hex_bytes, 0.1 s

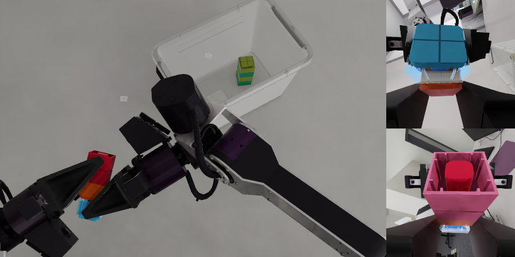R -136 606 144, -85 24 -47, 1 90 44, 31. L -130 581 201, 81 -24 53, 0 91 42, 31. Camera 946, 0 92 40, 100 0 0

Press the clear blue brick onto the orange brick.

81A8007ED800800800FFF800800800800800800FFF
